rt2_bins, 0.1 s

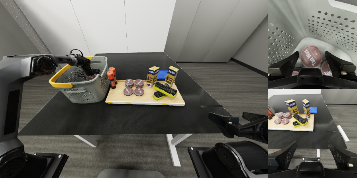R 90 -338 202, 78 -2 -63, -2 -100 1, 106. L 581 336 43, 48 25 -84, 44 -90 -2, 90. Camera -22 -24 439, 73 -2 -68, -4 -100 -1

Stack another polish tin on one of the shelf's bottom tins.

0 128 128 128 128 128 128 2 128 128 128 128 128 128 134
